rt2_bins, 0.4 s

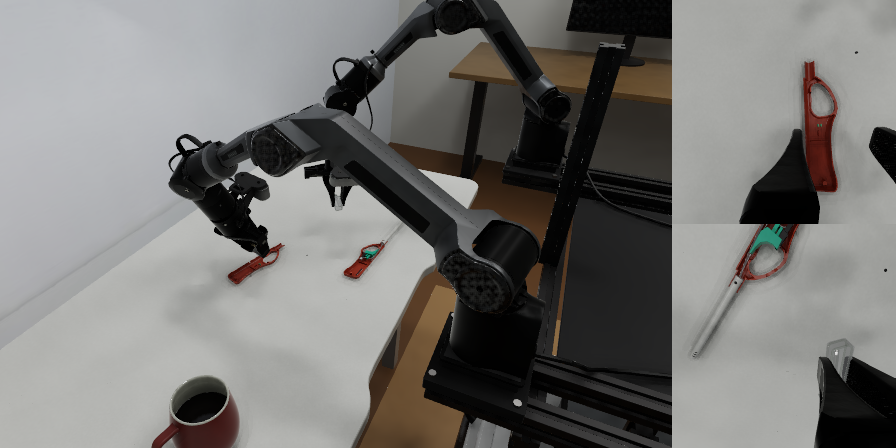R 369 -96 86, 2 1 -100, 83 56 2, 15. L 465 99 62, -12 -46 -88, -97 26 0, 58. Camera -15 738 611, 35 -76 -54, -91 -42 0

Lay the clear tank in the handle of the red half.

0 106 151 155 128 130 89 255 128 128 128 128 128 128 108
